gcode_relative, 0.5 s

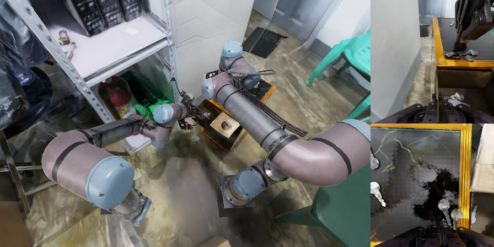R 443 -251 427, 0 -1 -100, -73 68 0, 0. L 401 -127 388, 49 -54 -69, -72 -69 3, 4. Camera -144 -40 1262, 46 -2 -89, -5 -100 -1

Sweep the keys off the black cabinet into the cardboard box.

T1 G91 G1 X-22.6 Y18.5 Z1.1 A0.0 B0.1 C5.7 S0.0
T2 G91 G1 X0.0 Y0.0 Z0.0 A0.0 B0.0 C0.0 S0.0
